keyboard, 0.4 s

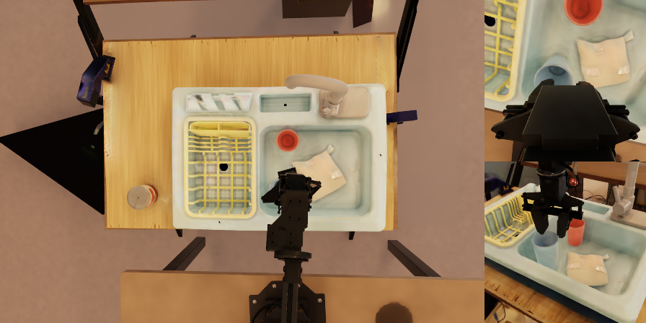R 6 790 -72, -3 100 -1, 96 3 27, 24. Camera 913, -10 99 -3, 100 10 0

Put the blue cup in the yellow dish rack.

> d1 f5 x1
